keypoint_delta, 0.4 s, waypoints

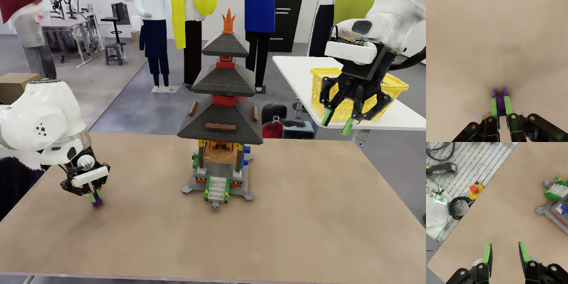R 278 262 447, -29 93 -24, -64 0 77, 42. L -341 541 482, 10 99 -10, -71 0 -70, 12. Camera 577, 1 57 82, 100 -2 0

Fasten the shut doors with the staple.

R501501500497500504503500497 L501480500507500509489500491
